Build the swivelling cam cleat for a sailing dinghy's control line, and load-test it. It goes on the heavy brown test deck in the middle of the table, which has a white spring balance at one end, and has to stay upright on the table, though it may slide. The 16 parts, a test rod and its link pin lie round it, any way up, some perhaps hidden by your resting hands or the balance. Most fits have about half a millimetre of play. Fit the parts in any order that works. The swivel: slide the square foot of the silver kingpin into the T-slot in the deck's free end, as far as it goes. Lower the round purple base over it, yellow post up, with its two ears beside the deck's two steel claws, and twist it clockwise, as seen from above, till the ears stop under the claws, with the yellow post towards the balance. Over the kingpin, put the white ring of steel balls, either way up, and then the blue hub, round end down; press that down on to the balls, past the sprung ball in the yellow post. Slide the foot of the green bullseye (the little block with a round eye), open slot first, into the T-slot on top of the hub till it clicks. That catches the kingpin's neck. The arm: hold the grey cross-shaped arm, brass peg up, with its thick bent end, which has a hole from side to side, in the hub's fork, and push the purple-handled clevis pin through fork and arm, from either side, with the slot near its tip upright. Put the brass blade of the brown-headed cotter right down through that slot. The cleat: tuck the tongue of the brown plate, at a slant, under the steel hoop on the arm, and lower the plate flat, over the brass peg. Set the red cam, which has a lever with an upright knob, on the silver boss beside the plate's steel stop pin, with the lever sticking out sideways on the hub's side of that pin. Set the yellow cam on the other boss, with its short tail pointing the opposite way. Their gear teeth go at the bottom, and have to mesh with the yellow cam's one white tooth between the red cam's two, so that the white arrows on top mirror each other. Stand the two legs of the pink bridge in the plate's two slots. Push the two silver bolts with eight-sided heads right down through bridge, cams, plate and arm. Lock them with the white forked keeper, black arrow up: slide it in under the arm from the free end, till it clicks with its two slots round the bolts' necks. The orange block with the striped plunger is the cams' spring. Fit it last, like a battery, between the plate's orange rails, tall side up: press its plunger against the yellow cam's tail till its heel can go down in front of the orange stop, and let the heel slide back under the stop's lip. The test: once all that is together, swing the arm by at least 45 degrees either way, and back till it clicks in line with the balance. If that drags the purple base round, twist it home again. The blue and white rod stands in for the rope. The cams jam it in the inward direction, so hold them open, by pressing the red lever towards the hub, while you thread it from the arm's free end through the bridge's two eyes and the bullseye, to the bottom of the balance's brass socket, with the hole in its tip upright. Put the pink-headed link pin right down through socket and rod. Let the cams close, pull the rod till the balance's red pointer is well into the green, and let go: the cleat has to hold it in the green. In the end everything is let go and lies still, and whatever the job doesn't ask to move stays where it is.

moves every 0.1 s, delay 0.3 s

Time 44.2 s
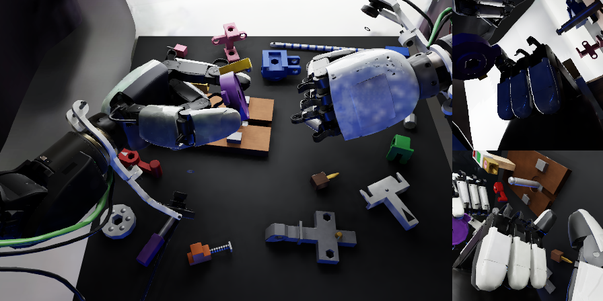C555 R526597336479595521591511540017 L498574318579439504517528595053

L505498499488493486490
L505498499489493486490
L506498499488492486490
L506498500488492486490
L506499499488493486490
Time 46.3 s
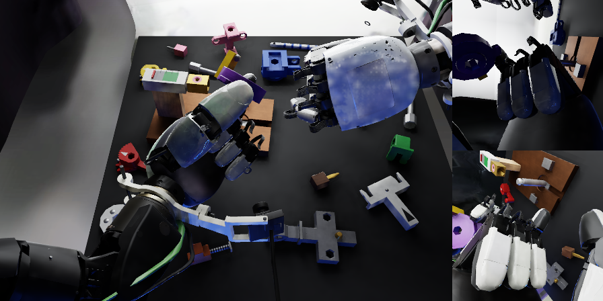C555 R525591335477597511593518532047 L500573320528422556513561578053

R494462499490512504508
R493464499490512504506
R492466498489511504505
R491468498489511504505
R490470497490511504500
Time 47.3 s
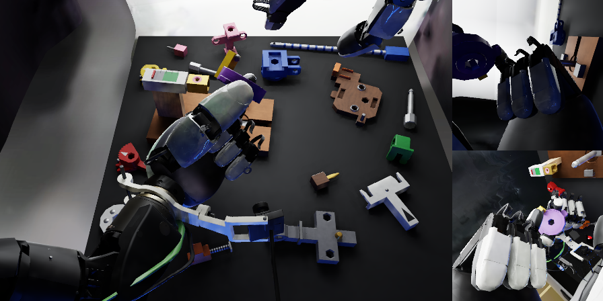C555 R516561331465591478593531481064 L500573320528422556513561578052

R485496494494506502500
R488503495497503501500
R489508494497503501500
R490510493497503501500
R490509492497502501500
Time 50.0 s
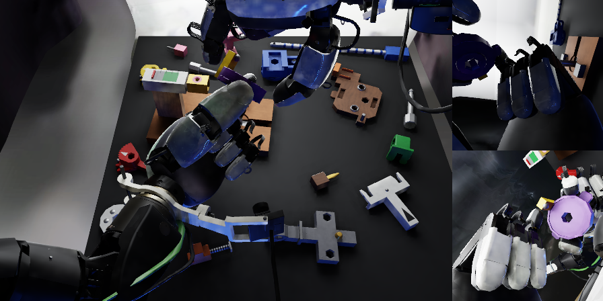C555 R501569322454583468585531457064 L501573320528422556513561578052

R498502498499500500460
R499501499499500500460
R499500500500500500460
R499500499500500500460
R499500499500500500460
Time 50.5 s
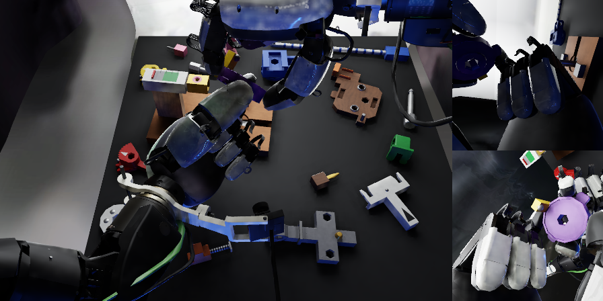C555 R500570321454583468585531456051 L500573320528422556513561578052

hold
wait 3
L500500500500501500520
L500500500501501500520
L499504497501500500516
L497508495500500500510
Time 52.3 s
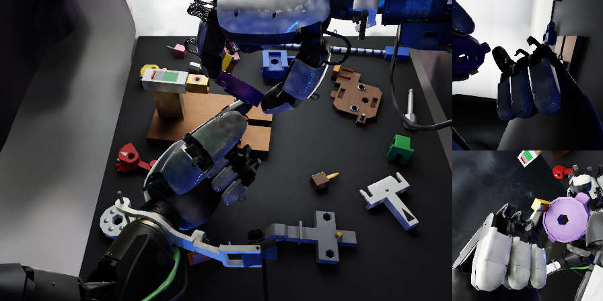C555 R499571320454582467585530457051 L499578315529422555515560578063

L497507498
L498505500
L498503500
L498503500
L498503500
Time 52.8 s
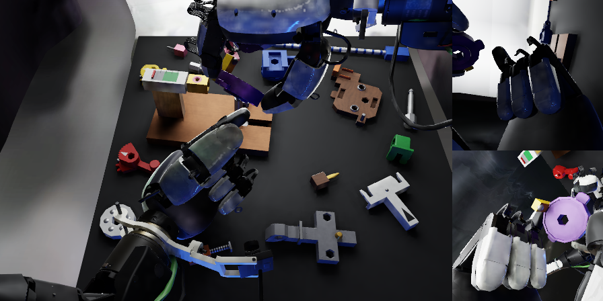C555 R499571320454582467585530457051 L498581313529422555515561578063

L499503500
L499502500
hold
hold
hold
hold
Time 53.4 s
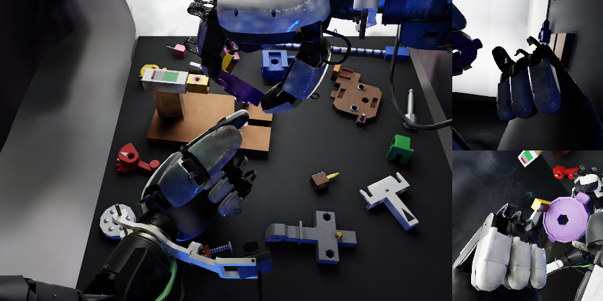C555 R499571320454582467585530457051 L498581313529422556515561578063

R504493502505497498490
R509485503510494496490
R514490506514492494490
R518499507515492494490
R520509506514492493490
R521514505513492493490
R521519506513492493490
R522522507513492493490
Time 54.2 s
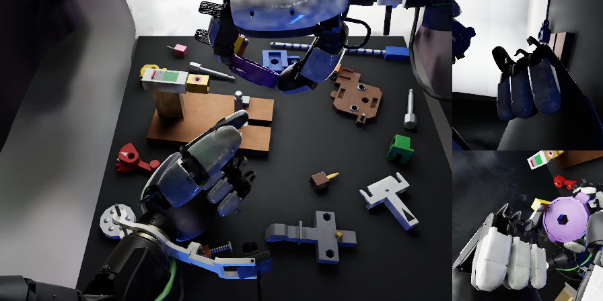C555 R505568323465592482592530474051 L498581313529422556515561578063

R523525506512492493490
R523527505512492493490
R522530505512492493490
R520532505512493493490
R520534504512493493490
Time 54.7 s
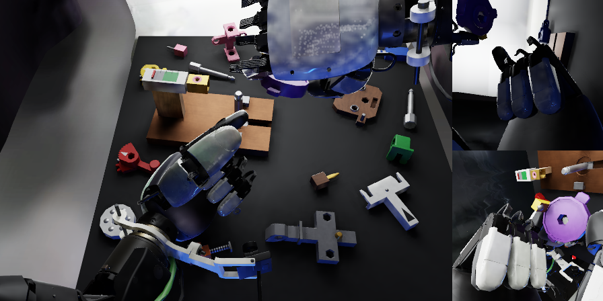C555 R514578327477597503597523496051 L498581313529422556515561578063

R520535504511492493490
R518535503510493494490
R513532501508494495490
R509528499505495496490
R504519498503496498490
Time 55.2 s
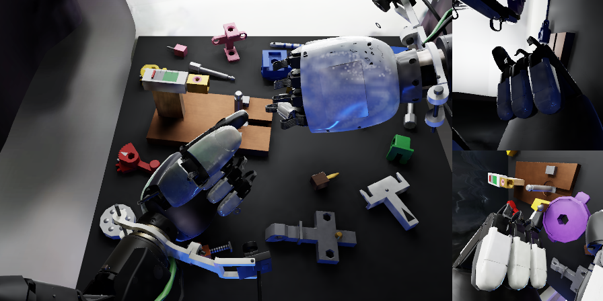C555 R524592332487596526599510513051 L498581313529422556515561578063

R502516499502497498490
R501514498502498499490
R500513499503498499490
R501512498
R500511498501498499490
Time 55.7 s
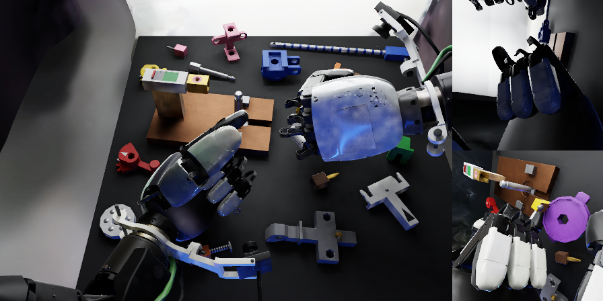C555 R527600332490594532598504519051 L498581313529422556515561578063

R500510498501498499490
R500510498501498499490
R500509498501498499490
R500506498
R499504498
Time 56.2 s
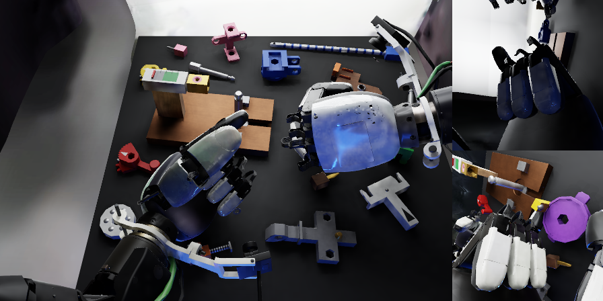C555 R528604332491593536598501522051 L498581313529422556515561578063

R499502498
R499501499
hold
hold
R499501499
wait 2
R500502499
R500504500
R500505500
R500505500
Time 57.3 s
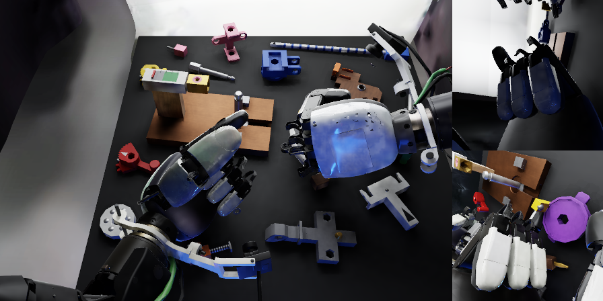C555 R528606332491593537597500523051 L498581313529422556515561578063

R499505500
R499505500
R499505499
R499505499
R499503500
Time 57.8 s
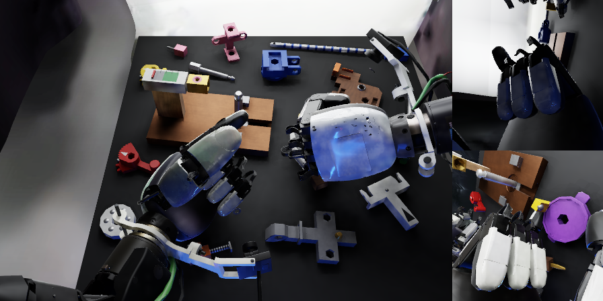C555 R528608332491593537597500523051 L498581313529422556515561578063

hold
hold
hold
R500500500500500500520
R500500500500500500520
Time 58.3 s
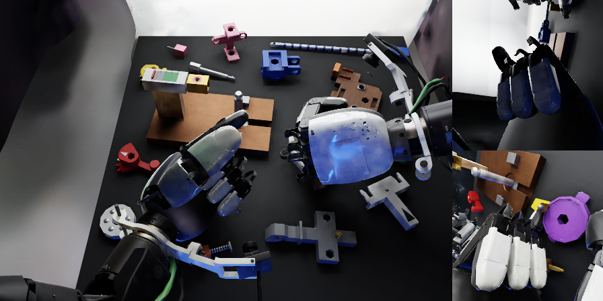C555 R528610332491593536597500523051 L498581313529422556515561578063

R500500500500500500517
R500500500500500500510
R500500500501500500507
R501500500501500500505
R501501499500500500505
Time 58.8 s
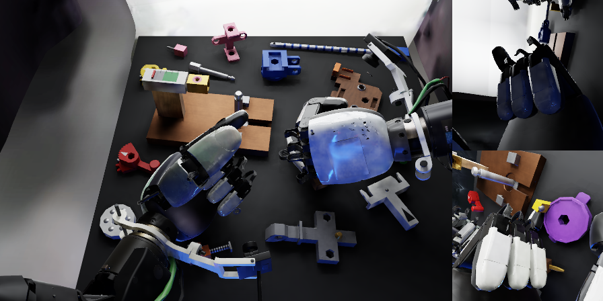C555 R528610332491593536597500523058 L498581313529422556515561578063

hold
R502496501
R503491503
R502479503
R501467505
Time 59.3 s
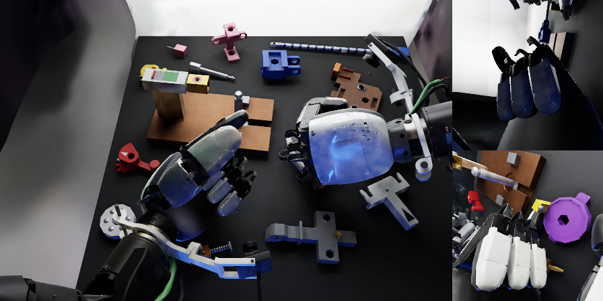C555 R528610332491593537597500523061 L498581313529422556515561578063

R501474505
R503486504
R504497501
R502499500
hold
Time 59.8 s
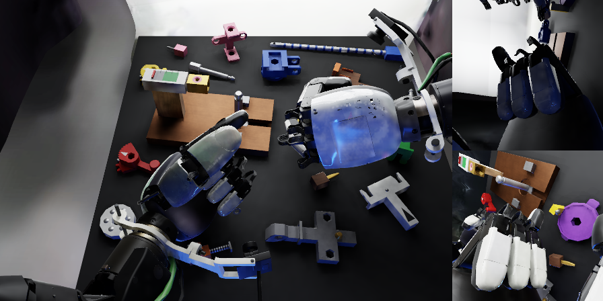C555 R527601333490593536597501524061 L498581313529422556515561578063

hold
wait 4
R505495500498504500500 L502492500500500500464
R509490499496507500500 L503485499501501501464
R520483499496510501500 L503481499501502501474
R530477500496512501500 L504480499501502500490
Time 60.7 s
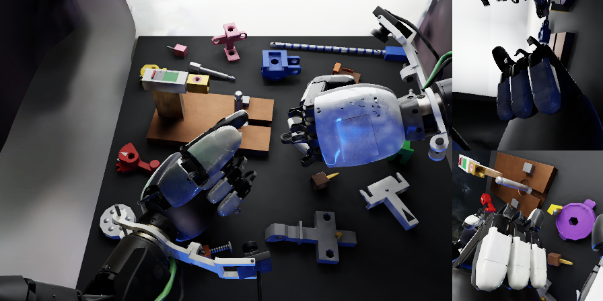C555 R528601332491593535597501522061 L498582313529422556515561578057

R528482500496510500500 L502486499
R530481502497510500500 L504487499500503500500
R533479500496511500500 L506487498500504501500
R533478499496511501500 L507484499501504501500
R537477501497512500500 L513481497501507501500
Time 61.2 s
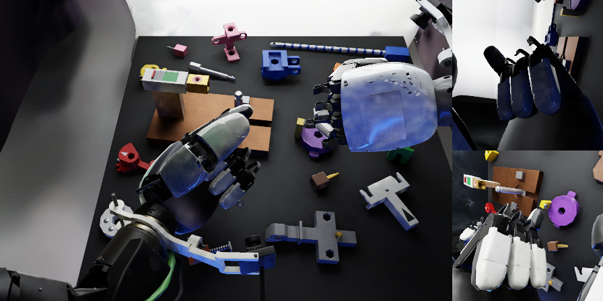C555 R537594331495596529600503508061 L499576312531422555516561578031

R538477500496512500500 L519479495502510502500
R537477500497511500500 L521479494502511503500
R538477500497511500500 L521481493502511503500
R538477499496512500500 L521483492503512504500
R536477500497512500500 L521484492503512504500
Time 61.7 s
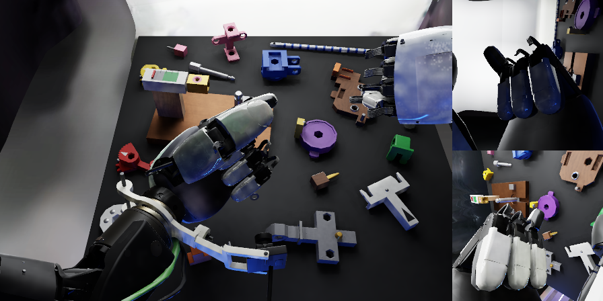C555 R553585330498598519599504488061 L507568310541423549524561576031

R537477500497512500500 L521486490504512504500
R537478500497512501500 L521487488504513505500
R531481501498509500500 L517489489503511504500
R532482500497510500500 L517490488504512505500
R534481500496512501500 L519491484506514507500
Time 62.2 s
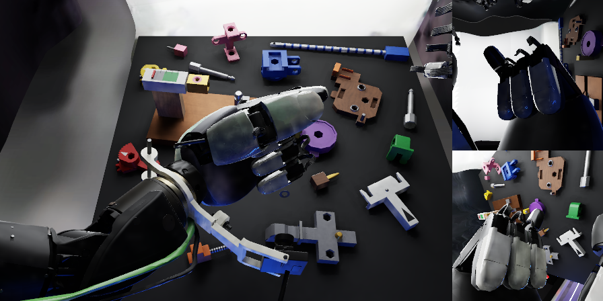C555 R568576328500600510595503468061 L517562305556425535535559573031

R525486501499508500500 L513493489504510505500
R523489502499508500500 L512494488504509505500
R523492499495511501500 L514496484506512507500
R515493501498508501500 L515496481508515509500
R509496503501503499500 L513498482508515509500
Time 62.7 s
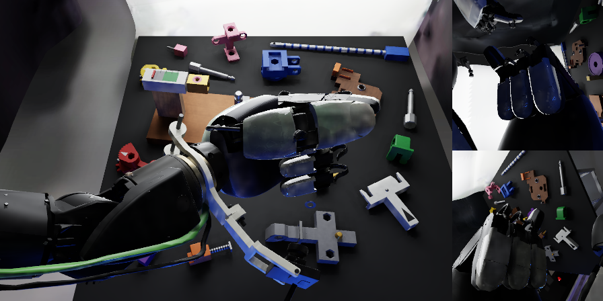C555 R581570327501600502588500453061 L525560299568429518542558570031

R502499501 L511501483508514510500
L510504482509514510500
L508505483508514510500
L506507485509513511500
L503509487509512511500
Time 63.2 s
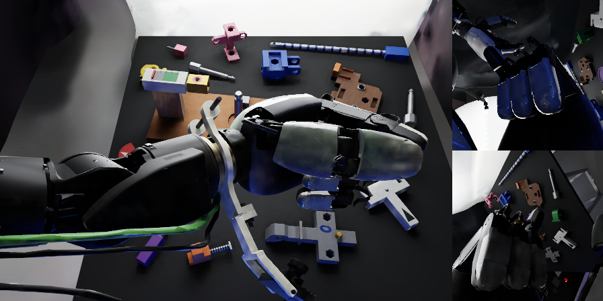C555 R585568328501600500584500446061 L531560290579439493550557566031

L502509488509512511500
L501512489510512512500
L500513491510512512500
L498515493509511512500
L496515494509511512500
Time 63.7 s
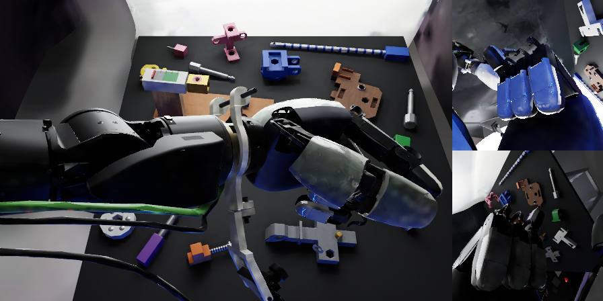C555 R585568328500600500585500447061 L533565282585460464553556563031

L495516497510510513500
L494516500510510513500
L492517502511510513500
L492516503510509513500
L490517506510508513500
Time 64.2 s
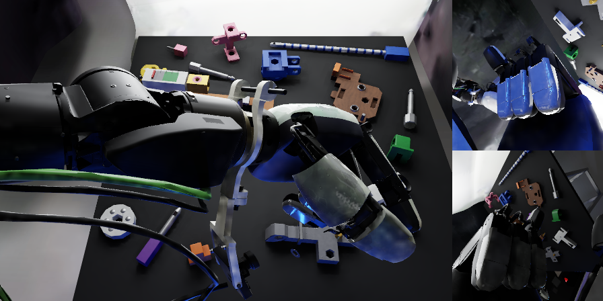C555 R585568328501600500585500447061 L530573279583484446553557563031

L490517508510508514500
L489516511510508514500
L488516512511508514500
L488515515511507514500
L487514516511506514500
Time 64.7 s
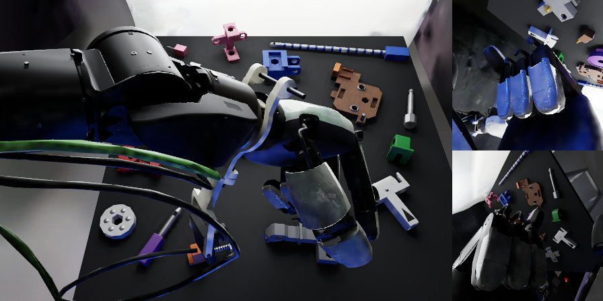C555 R585568328501600500585500447061 L524583282572516433548558566031

L487512518511506514500
L487511519511506515500
L487510522511505515500
L488509523511505515500
L488507524511504515500
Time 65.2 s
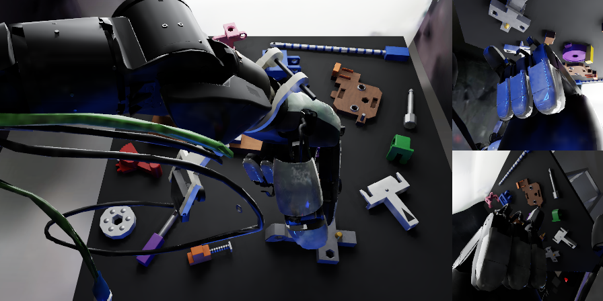C555 R585568328501600500585500447061 L517590290557545431541556572031

L488506525511504515500
L489503526511504515500
L490502527511504515500
L492500528512503515500
L493499527512503514500
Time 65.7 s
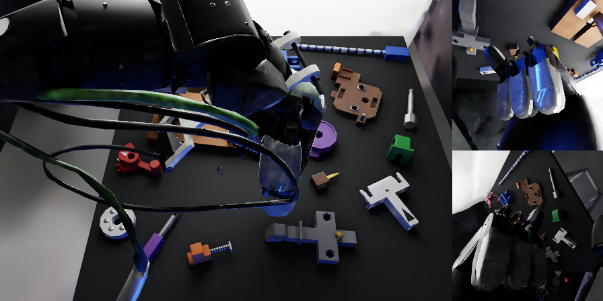C555 R585568328501600500585500447061 L509594302537570439533552579031

L495496527512503514500
L496495527512502514500
L499494527512502515500
L500495525512502515500
L505493524513502514500
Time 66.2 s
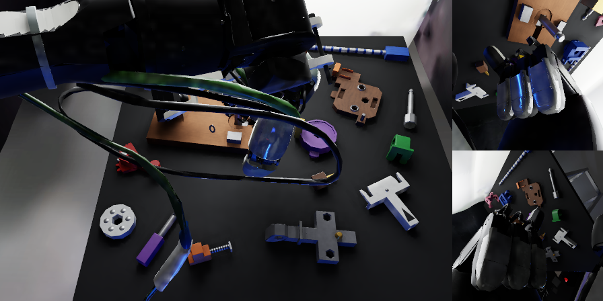C555 R585568328501600500585500447061 L504594315515588454525542587031

L507492523513502514500
L511492521513503513500
L514493518513503513500
L520494515513504513500
L526496513513504513500
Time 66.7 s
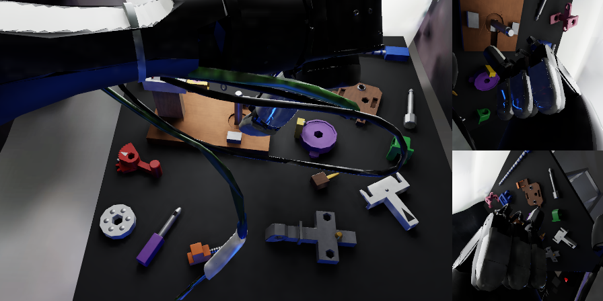C555 R585568328501600500585500447061 L504590329491596475518526595031

L535501507513506512500
L538505502512507510500
L530507497508506506500
L523510495504505504500
L517511496503503503500
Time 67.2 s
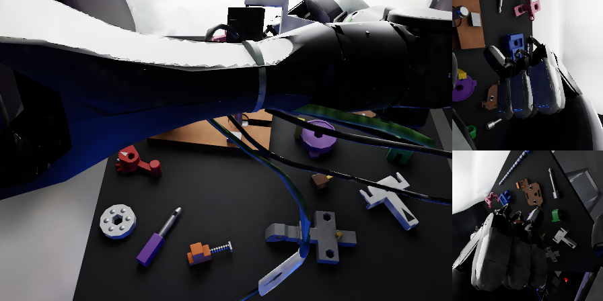C555 R585568328501600500585500447061 L514588336471596499521507597031

L513512497503503503500
L512511496503503502500
L511508497502502502500
L509506498501502501500
L508505498502502501500
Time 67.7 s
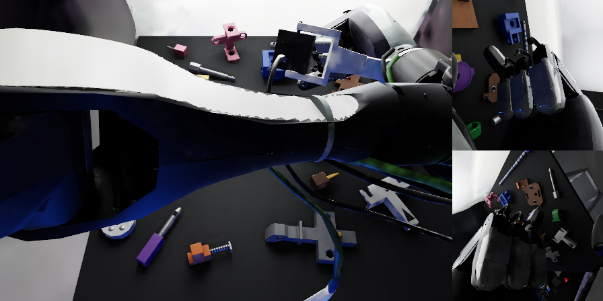C555 R585568328501600500585500447061 L521592334466594506526503596031

L507505499
L507507498501502501500
L506505498
L504503499
L502501500
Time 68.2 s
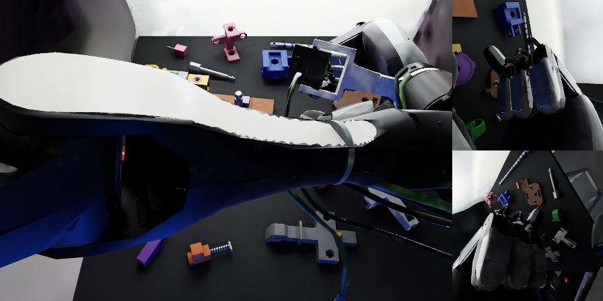C555 R585568328501600500585500447061 L524595334464593510529501596031

hold
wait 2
L497508501
L494515502
L491518502
L492514502500499501500
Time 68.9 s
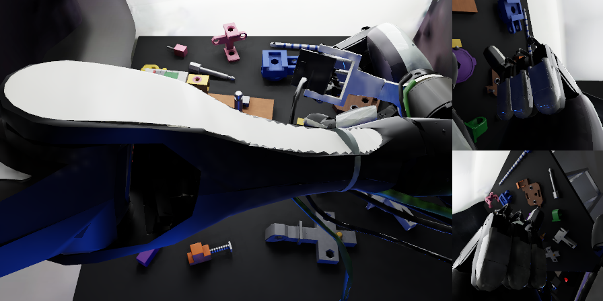C555 R585568328501600500585500447061 L526596334464593511530500595031

L494510503
L495508503
L497508501
L498508500
L498507500
